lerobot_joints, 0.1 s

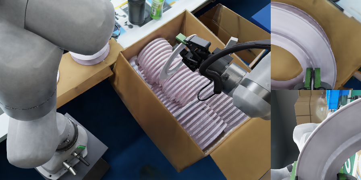R joints 7 9 20 -133 114 110 -55, 455 147 313, 8 100 1, 0 1 -100, 49. L joints -44 19 65 -145 -34 149 30, 408 499 67, 0 0 -100, 38 -93 0, 7. Camera 35 -7 863, 33 26 -91, 62 -78 0
{"right_j1.pos": 6.8, "right_j2.pos": 9.4, "right_j3.pos": 19.9, "right_j4.pos": -133.4, "right_j5.pos": 114.2, "right_j6.pos": 110.5, "right_j7.pos": -55.3, "right_grip.pos": 54, "left_j1.pos": -43.9, "left_j2.pos": 19.1, "left_j3.pos": 64.8, "left_j4.pos": -144.9, "left_j5.pos": -34.5, "left_j6.pos": 148.7, "left_j7.pos": 29.9, "left_grip.pos": 8}

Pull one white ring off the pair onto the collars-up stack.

{"right_j1.pos": 6.8, "right_j2.pos": 9.4, "right_j3.pos": 19.9, "right_j4.pos": -133.4, "right_j5.pos": 114.2, "right_j6.pos": 110.5, "right_j7.pos": -55.3, "right_grip.pos": 11, "left_j1.pos": -39.5, "left_j2.pos": 22.0, "left_j3.pos": 59.7, "left_j4.pos": -144.1, "left_j5.pos": -39.2, "left_j6.pos": 149.7, "left_j7.pos": 33.5, "left_grip.pos": 0}
